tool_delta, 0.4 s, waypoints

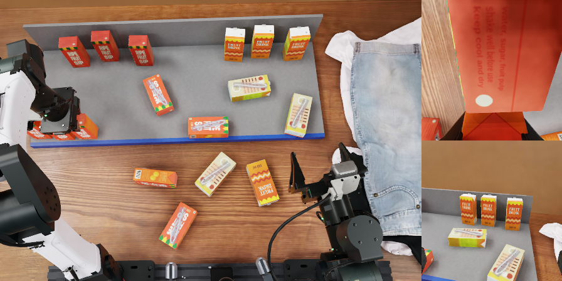R 203 702 201, -20 2 98, 98 0 20, 93. L -332 796 304, 13 99 1, -2 -1 100, 29. Camera 901, -2 95 31, 100 2 0

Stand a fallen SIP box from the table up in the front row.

R500500500500500500500 L502501496499501501492
